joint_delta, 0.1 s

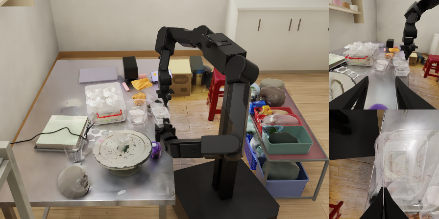R joints -42 69 90 -118 -37 20 50, 209 -265 87, 3 15 -99, 99 -10 1, 1. L joints 35 -42 -59 83 34 -54 25, 366 77 211, -1 -100 3, -100 1 0, 42. Camera 835 1418 1278, -29 -77 -56, -94 35 0

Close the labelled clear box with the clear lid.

R510498508506517502489499 L500500500500500500500501
